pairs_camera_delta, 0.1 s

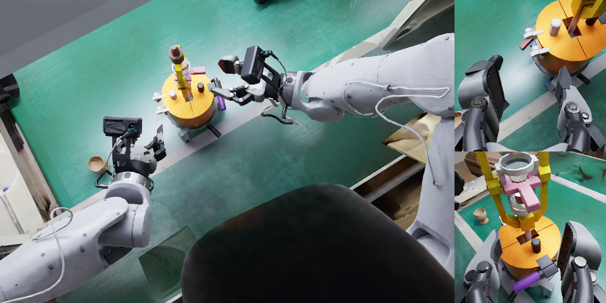R -21 -167 789, -96 -19 18, 23 -94 25, 62. L -181 -50 796, 4 -75 66, 100 4 -1, 51. Camera 1037, 0 -19 -98

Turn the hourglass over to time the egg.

R: position x=+1 y=-27 z=-15 rotation rx=+2.0 ry=-4.8 rz=-7.2 grip=-1 | L: position x=+0 y=+0 z=+0 grip=-1
